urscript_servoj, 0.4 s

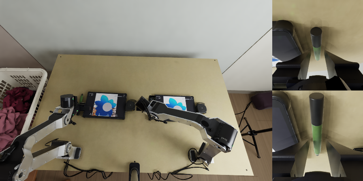R joints 57 105 61 -28 22 53, 267 -81 14, 46 -1 -89, 1 100 0, 31. L joints -1 73 18 2 -6 1, 279 354 14, 61 8 -79, -1 100 10, 32. Camera -4 8 792, 44 0 -90, 3 -100 2
servoj([0.9898, 1.8403, 1.0614, -0.4916, 0.3902, 0.9246]) # right
rq_move(166) # right
servoj([-0.0123, 1.2691, 0.3157, 0.0423, -0.1089, 0.0093]) # left
rq_move(162) # left

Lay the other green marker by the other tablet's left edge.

servoj([1.0033, 1.6351, 1.0762, -0.7243, 0.3903, 0.9400]) # right
rq_move(132) # right
servoj([-0.0837, 1.0380, 0.4486, -0.3335, -0.1547, -0.0466]) # left
rq_move(136) # left
